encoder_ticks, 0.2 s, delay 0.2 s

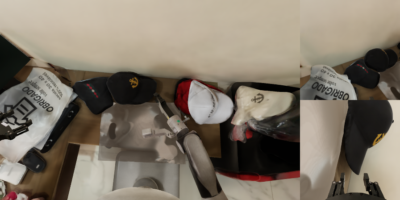R joints -8 13 -23 -105 -82 -8 23, 445 -14 48, 77 53 -35, 29 20 94, 41. L joints 78 36 -84 -125 -57 30 -50, 262 444 263, 77 -30 -56, -37 -93 -1, 69. Camera 190 2 818, 30 2 -95, 9 -100 1
1959,2195,1789,850,1115,1952,2304,41,2931,2452,1096,625,1398,2386,1481,69

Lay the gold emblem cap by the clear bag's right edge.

1980,2176,1774,873,1104,1960,2306,40,2931,2452,1096,625,1398,2386,1481,69
